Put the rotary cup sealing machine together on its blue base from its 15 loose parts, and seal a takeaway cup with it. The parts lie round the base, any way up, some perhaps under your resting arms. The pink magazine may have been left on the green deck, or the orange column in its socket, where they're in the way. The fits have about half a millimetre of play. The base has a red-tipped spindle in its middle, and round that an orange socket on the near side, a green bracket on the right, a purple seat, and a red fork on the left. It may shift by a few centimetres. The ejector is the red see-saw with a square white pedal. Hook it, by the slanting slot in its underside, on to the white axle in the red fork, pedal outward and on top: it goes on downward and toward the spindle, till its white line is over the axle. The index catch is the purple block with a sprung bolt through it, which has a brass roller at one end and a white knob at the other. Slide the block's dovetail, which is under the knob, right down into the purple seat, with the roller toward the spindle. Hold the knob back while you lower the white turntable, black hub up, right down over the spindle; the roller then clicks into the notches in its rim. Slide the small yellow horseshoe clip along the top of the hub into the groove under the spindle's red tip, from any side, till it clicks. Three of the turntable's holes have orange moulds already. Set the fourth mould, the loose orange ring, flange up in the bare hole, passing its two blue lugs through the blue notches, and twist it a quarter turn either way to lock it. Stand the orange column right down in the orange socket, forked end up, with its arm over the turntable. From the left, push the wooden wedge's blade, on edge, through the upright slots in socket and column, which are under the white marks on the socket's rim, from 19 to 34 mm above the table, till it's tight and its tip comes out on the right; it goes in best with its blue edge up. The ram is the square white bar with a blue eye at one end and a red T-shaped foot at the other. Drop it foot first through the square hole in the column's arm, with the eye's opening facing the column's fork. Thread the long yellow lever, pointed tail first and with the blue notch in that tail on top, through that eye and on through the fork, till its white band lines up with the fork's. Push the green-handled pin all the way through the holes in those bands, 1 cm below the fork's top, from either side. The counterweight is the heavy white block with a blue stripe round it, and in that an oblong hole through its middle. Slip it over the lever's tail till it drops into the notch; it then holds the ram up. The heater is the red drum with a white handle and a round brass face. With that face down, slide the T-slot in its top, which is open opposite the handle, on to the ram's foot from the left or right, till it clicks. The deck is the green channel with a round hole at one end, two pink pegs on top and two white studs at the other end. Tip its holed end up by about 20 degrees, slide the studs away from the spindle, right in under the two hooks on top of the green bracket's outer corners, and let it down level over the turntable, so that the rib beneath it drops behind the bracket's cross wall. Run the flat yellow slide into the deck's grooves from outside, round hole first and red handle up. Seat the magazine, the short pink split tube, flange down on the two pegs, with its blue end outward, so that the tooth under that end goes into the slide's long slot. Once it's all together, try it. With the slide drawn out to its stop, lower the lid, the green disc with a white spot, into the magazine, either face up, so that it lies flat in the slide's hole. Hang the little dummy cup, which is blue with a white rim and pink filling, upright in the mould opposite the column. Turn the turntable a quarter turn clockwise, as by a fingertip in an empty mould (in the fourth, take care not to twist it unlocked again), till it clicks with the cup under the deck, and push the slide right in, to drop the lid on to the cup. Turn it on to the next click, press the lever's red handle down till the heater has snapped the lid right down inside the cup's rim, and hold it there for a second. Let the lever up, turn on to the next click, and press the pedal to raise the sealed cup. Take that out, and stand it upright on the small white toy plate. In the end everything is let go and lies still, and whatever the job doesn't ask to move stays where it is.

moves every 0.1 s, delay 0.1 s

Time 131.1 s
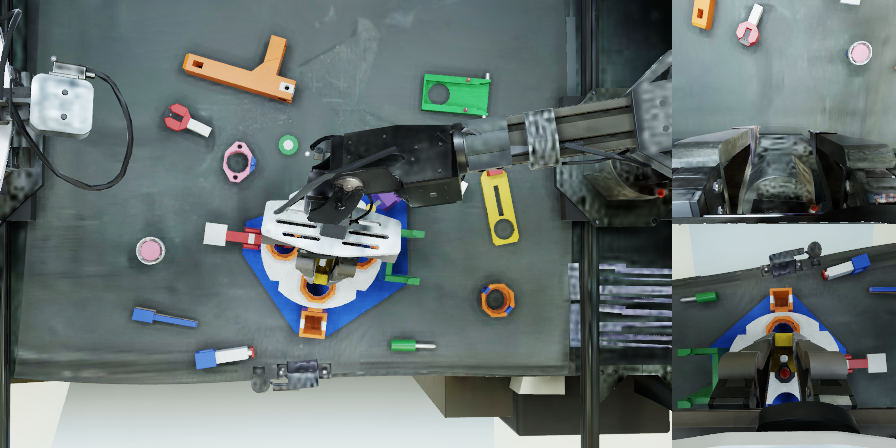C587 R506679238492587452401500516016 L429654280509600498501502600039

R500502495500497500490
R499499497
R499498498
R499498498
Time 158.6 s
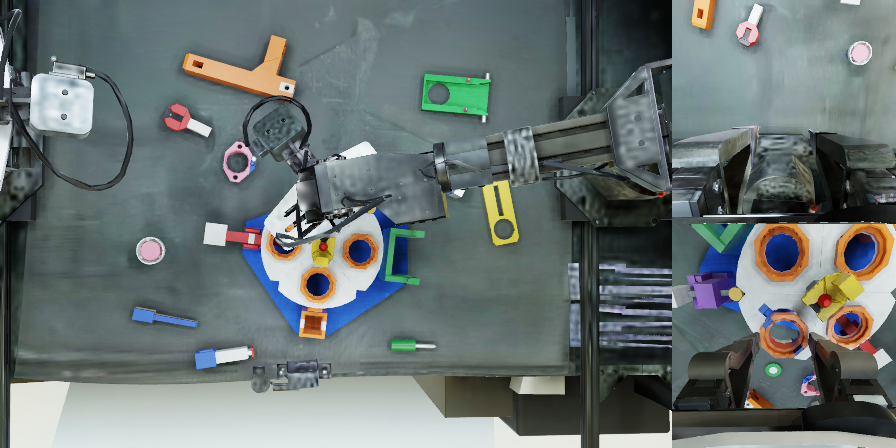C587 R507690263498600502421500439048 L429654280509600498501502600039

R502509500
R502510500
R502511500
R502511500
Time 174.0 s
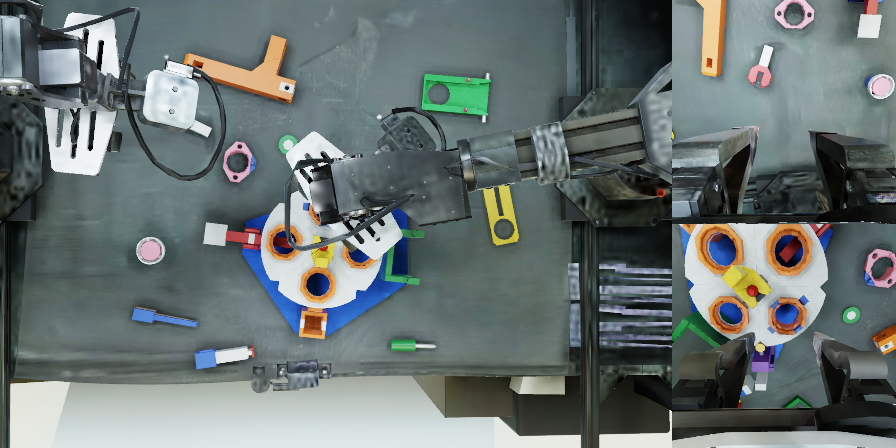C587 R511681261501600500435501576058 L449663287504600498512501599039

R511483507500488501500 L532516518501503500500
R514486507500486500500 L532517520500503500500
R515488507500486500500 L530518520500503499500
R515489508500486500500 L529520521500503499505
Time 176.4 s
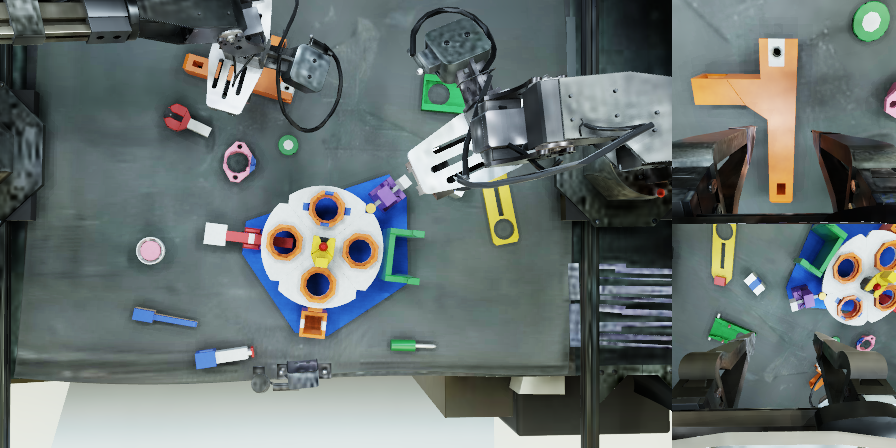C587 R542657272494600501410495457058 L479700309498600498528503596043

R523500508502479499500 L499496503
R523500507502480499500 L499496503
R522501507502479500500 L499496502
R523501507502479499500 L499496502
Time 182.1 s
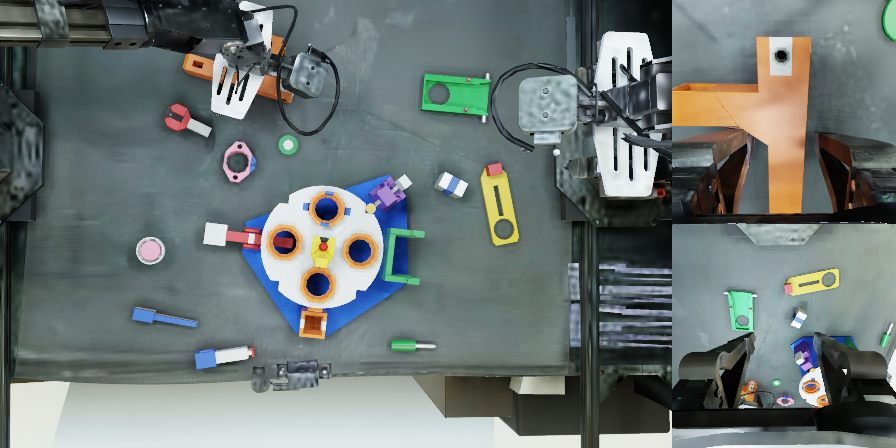C587 R572654279489599501498501400058 L479711310500600498527502596043

L498504499
L498504499
L498504499
L498504499
L498504499
L498504499
L498504499
L498504499
L498504499
L498500499
L498495499
L498495499
L499496500
L501496500
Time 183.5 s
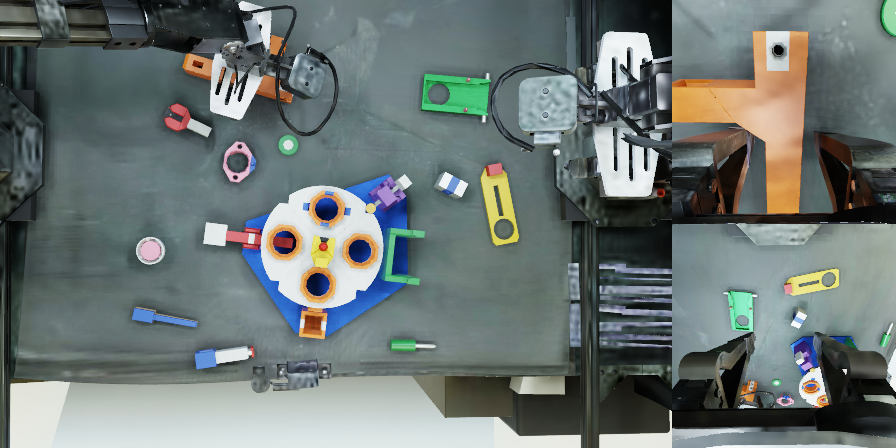C587 R572654279489599501498501400058 L478711310499600497527503596043

L501496500
L501496500
L501496500
L501496500
L501496500
L501496500
L501496500
L501497500
L502497500
L502497500
L501497500
L501497500
L501497500
L501498500
L501498500
L501498500
hold
L501498500
L501498500
L501498500
L501498500
L501498500
hold
L501500500501501500460
L501500500500501500460
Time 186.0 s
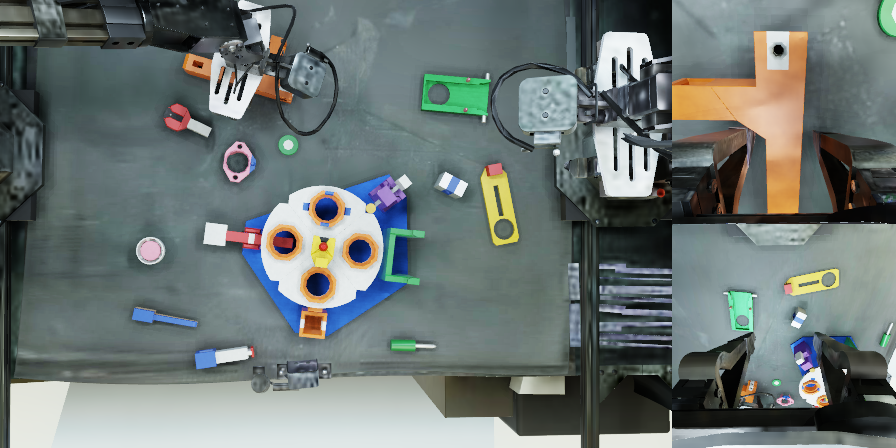C587 R572654279489599501498501400058 L478710310499600498527503596030

L501500500500501500470
L501500500500501500477
L501500500500500500477
L500501500500500500477
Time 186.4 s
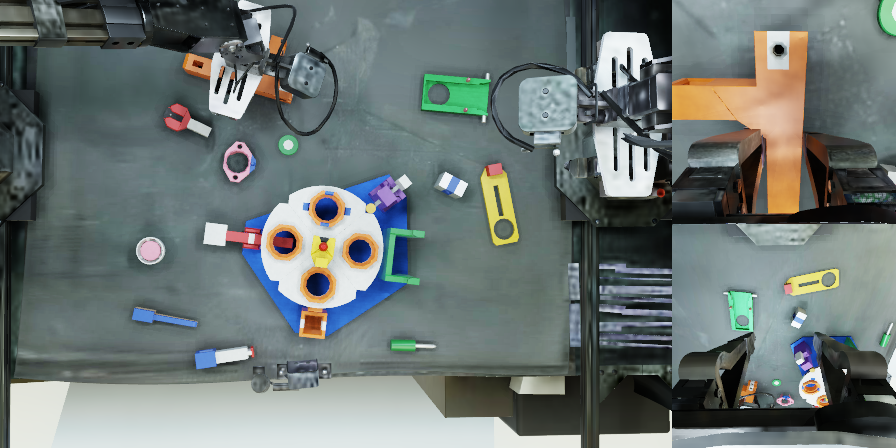C587 R572654279489599501498501400058 L478710310499600498528503596024

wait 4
L502486499
L504472497500500498490
L516467490500501492490
L528470483500502487490
L524481485500502489490
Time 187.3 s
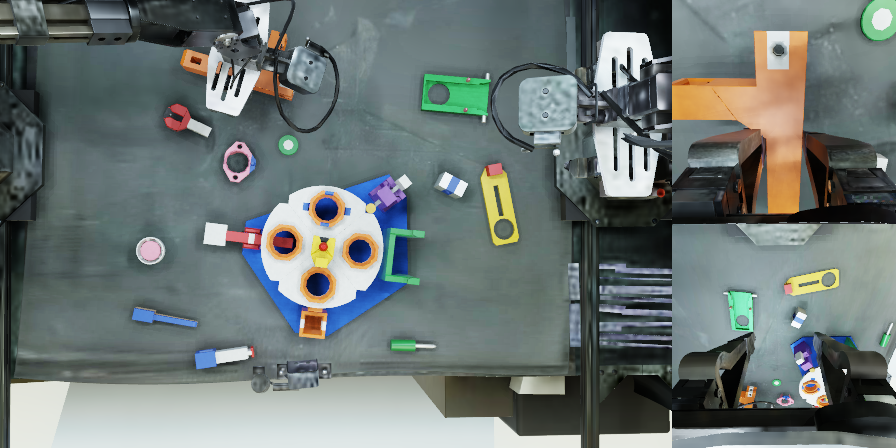C587 R572654279489599501498501400058 L481702308505600497528501596024

L527484480500503488490
L531484478500503485490
L531485478500502485490
L531484474500502485490
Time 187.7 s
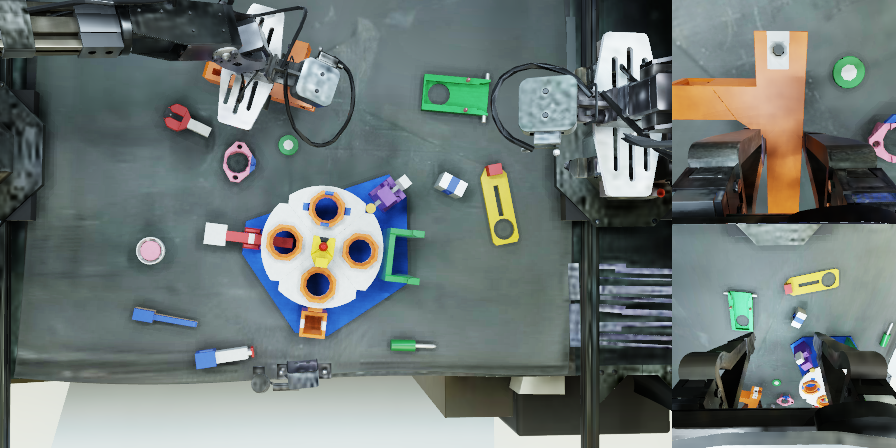C587 R572654279489599501498501400058 L488699303517599497531497595024

L531482473499502484490
L528482474499502485490
L527480472498502484490
L526479471498502484490
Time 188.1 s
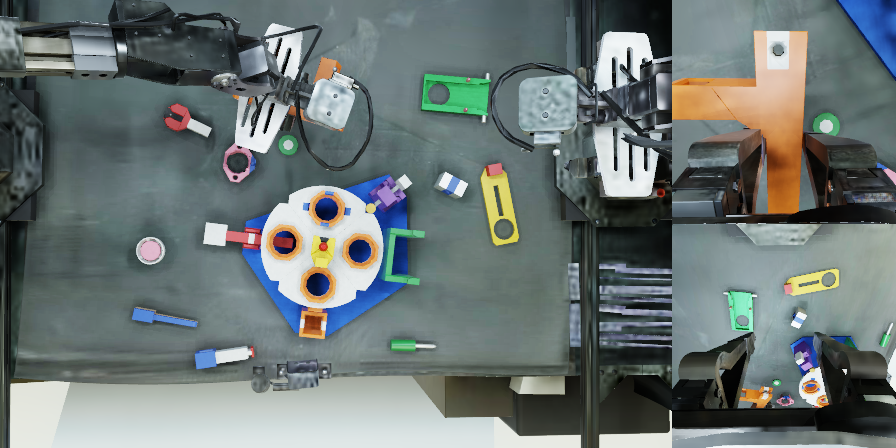C587 R572654279489599501498501400058 L498693295534594496532492594024

L524481472498501485490
L525477468497502483490
L527472463496502481490
L527465459495502479490
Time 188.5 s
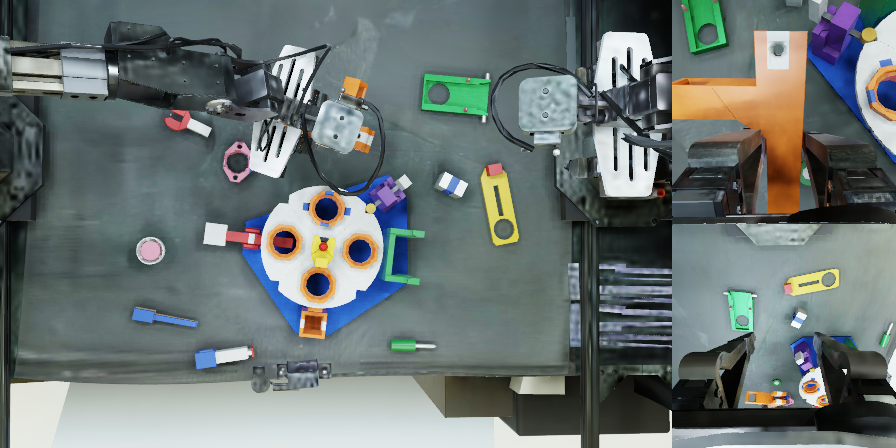C587 R572654279489599501498501400058 L508685285554584492531488594024

L526463457495502478490
L523460456494501478490
L520459457494501478490
L516458458493501478490
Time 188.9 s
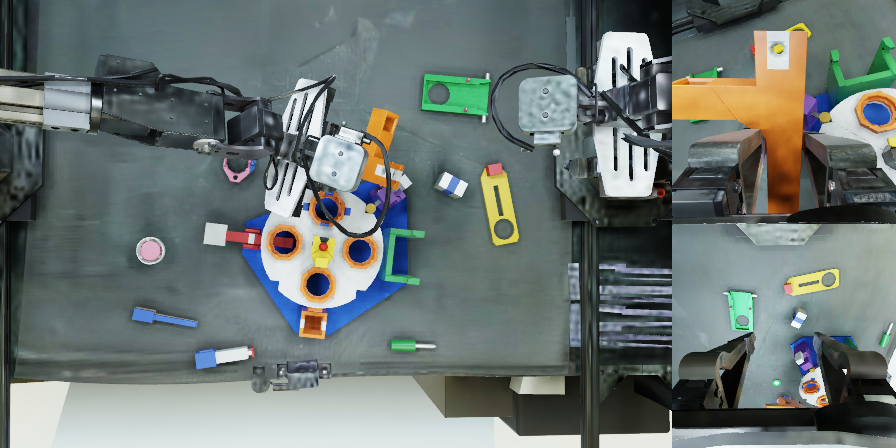C587 R572654279489599501498501400058 L516673271574567487530486594024

L513456459492501478490
L509464458491500480490
L507472459491500482490
L504483468494500488490
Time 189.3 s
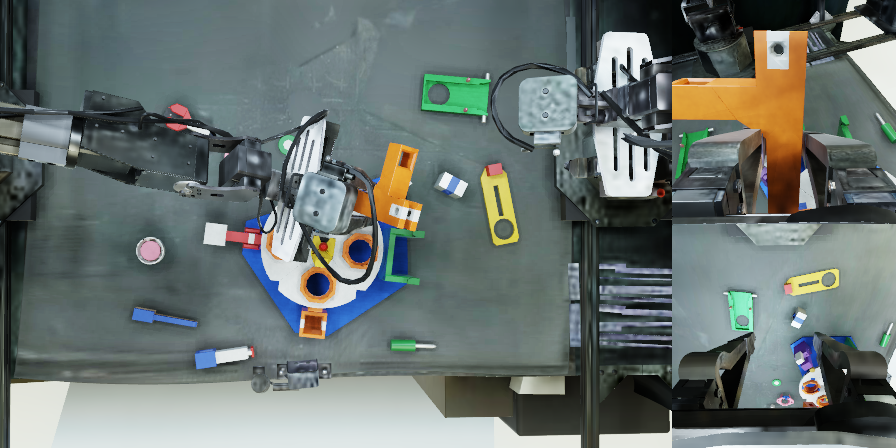C587 R572654279489599501498501400058 L520661259586548482527487595024

L501495467494500489490
L500505464493499489490
L500510463493499490490
L495519459494500492490
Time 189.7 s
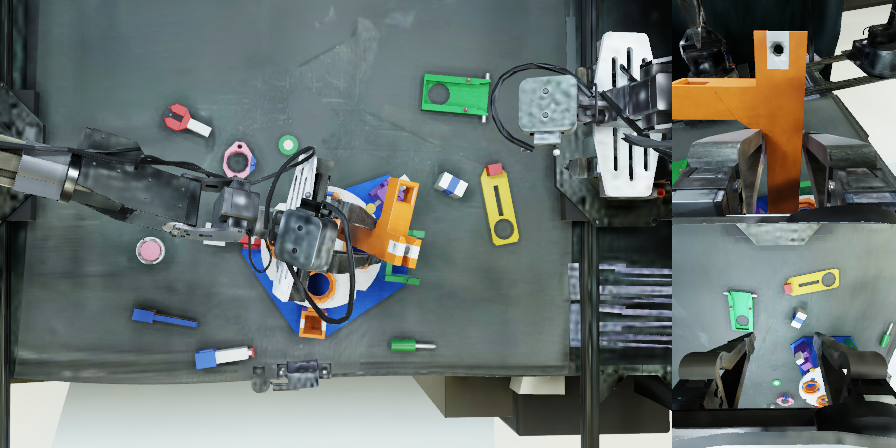C587 R572654279489599501498501400058 L520658247593531479524492597024

L492521461494499491490
L491523464494498492490
L486523464495497491490
L483523468495497491490
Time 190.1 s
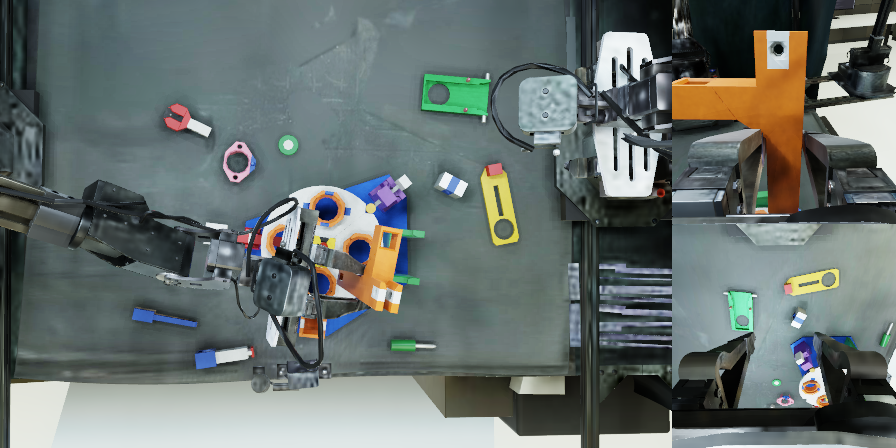C587 R572654279489599501498501400058 L518662236596520480521496598024

L483522471496497492490
L488517480498499495490
L488515486499499496490
L488514490499498496490
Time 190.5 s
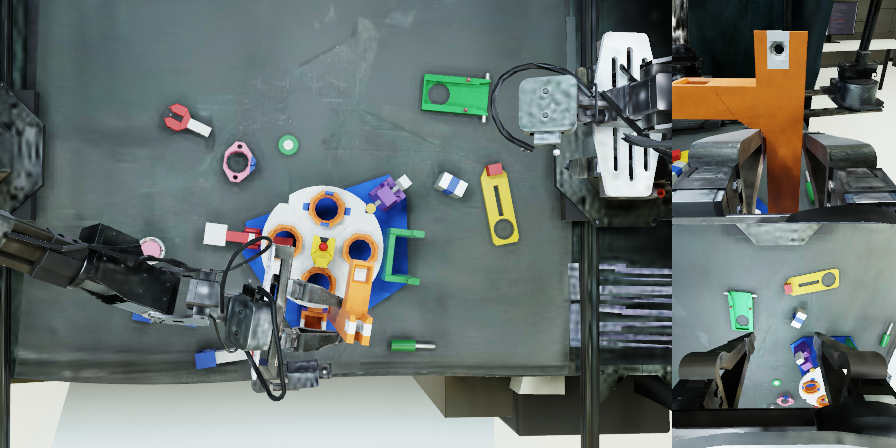C587 R572654279489599501498501400058 L513666228598509482518498598024

L488514489499498496490
L488514487
L489513490500500498490
L491512492
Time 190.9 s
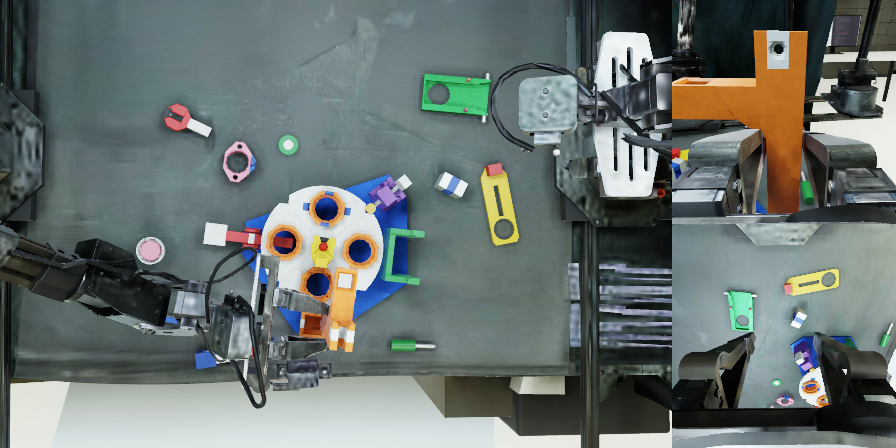C587 R572654279489599501498501400058 L510668225599504485516499599024

L492512492500500498490
L492511491
L491511491500500498490
L493510493
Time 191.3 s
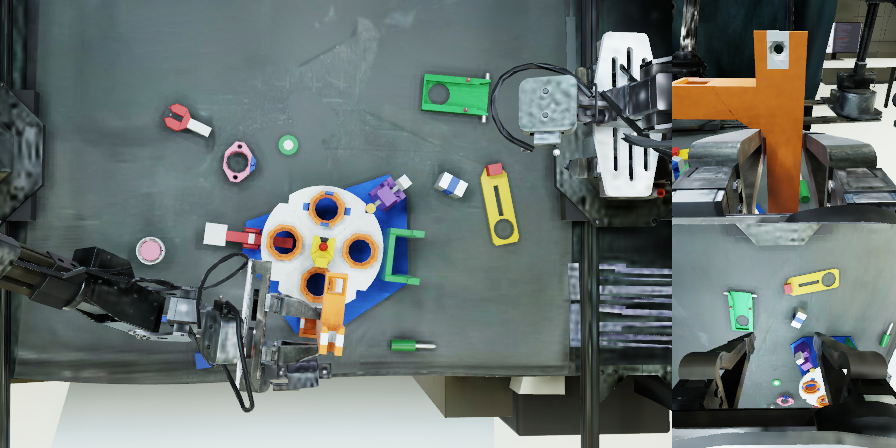C587 R572654279489599501498501400058 L507669224599501486514500599024

L495510494
L497509496
L497508497
L498508497
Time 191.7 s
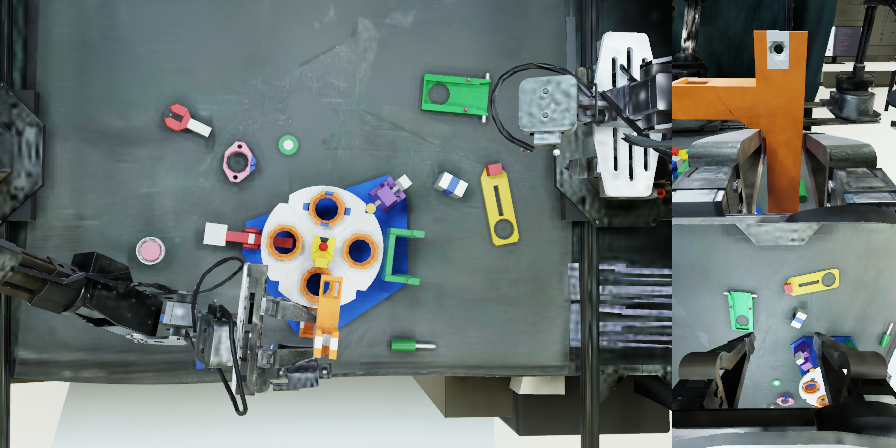C587 R572654279489599501498501400058 L507670223599499486514500599024

L497508495
L498508496
L498508496
L498508496
L497507496
L498508496
L498506497
L498505497
L498505497
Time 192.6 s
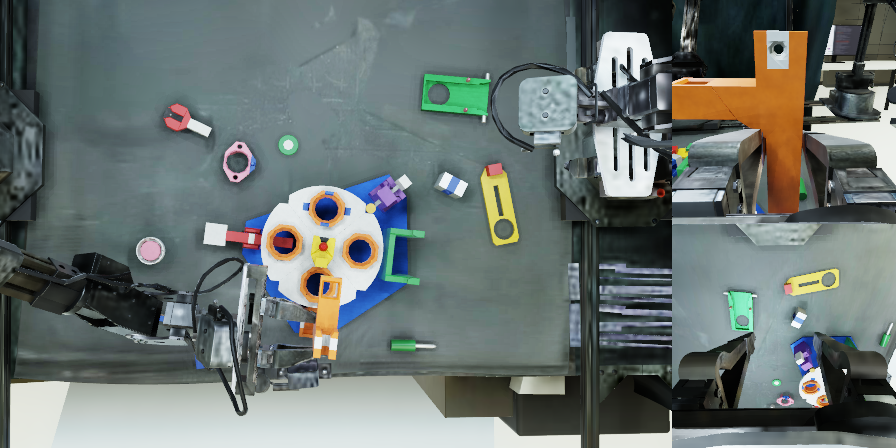C587 R572654279489599501498501400058 L506671223599500486514500599024

L498505497
L498505497
L498504498
L498503498
L499502499
hold
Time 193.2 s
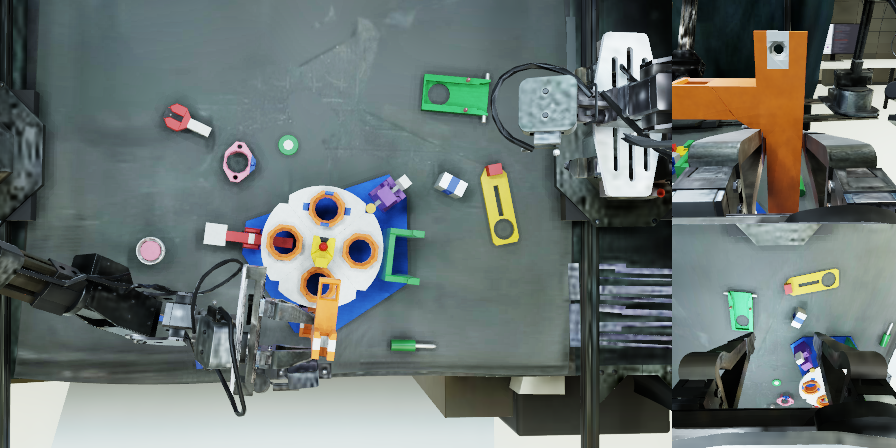C587 R572654279489599501498501400058 L506672222599500485515499599024

hold
L499503500
L498505499
L498507499
L497507499
L497507499
L497507499501500501490
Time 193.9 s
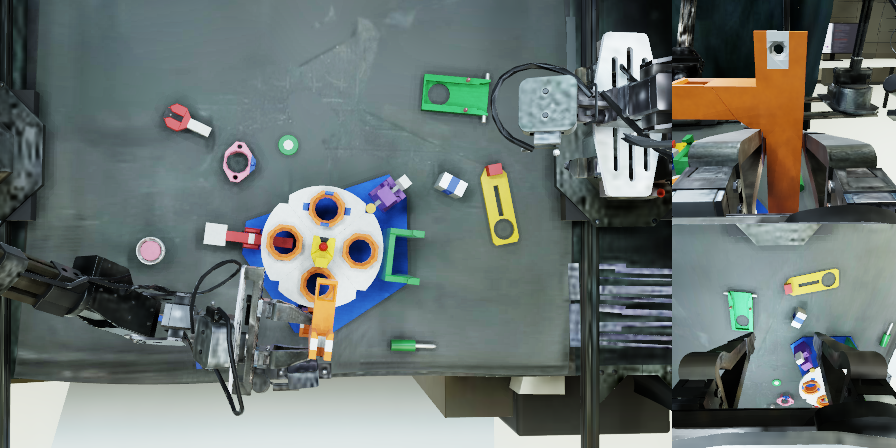C587 R572654279489599501498501400058 L505674222599500485515499599024

L498505499
L499503500
hold
hold
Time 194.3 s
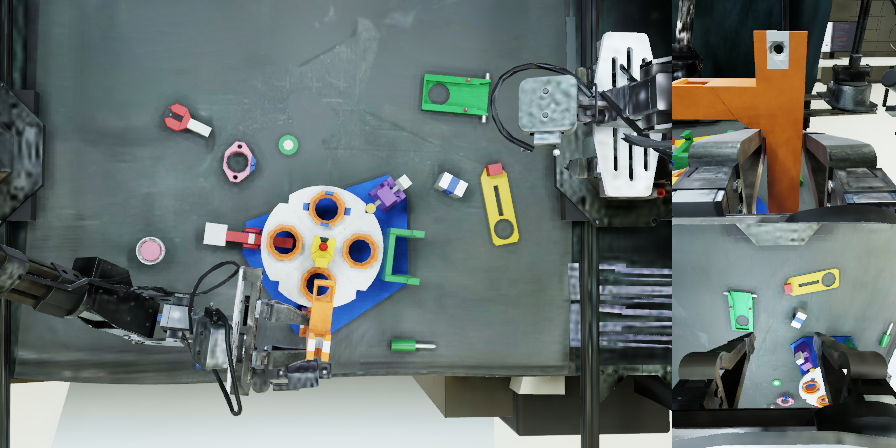C587 R572654279489599501498501400058 L505675221599501485515499599024

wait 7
L499500500
L498502500
L498502501
L498502501
L497501500
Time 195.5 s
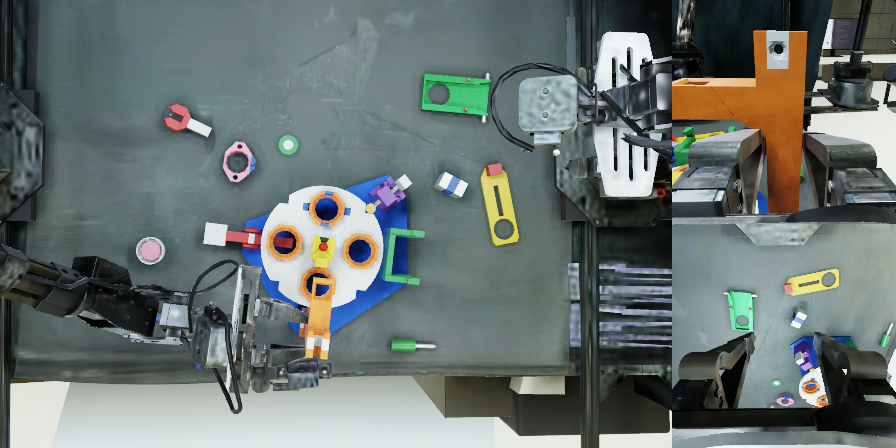C587 R572654279489599501498501400058 L504676222599501485515499599024

L497502499
L497502499
L498503500
L499503500
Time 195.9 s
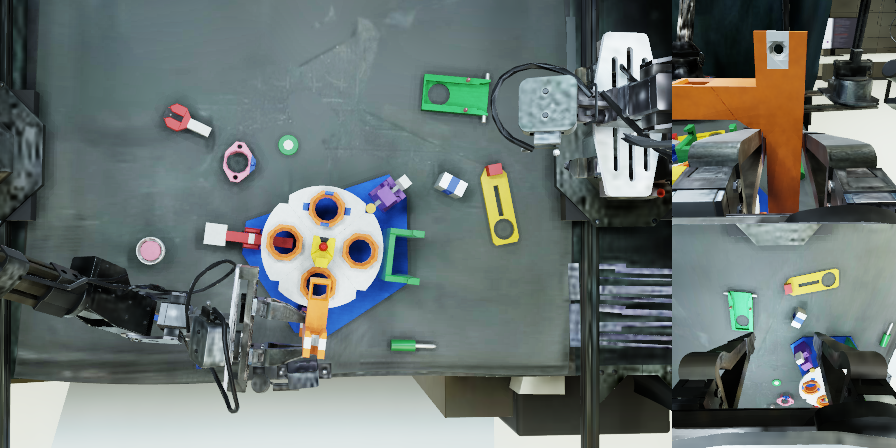C587 R572654279489599501498501400058 L503677222599501485515498599024

L500504499
L500504499
L500504499
L500503499
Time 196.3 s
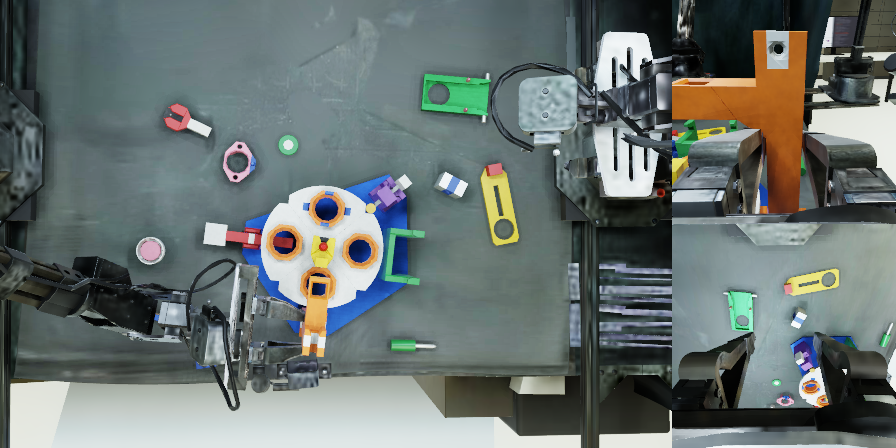C587 R572654279489599501498501400058 L503679222599502486514498599024

L500504499
L500506499
L501508499
L501511498
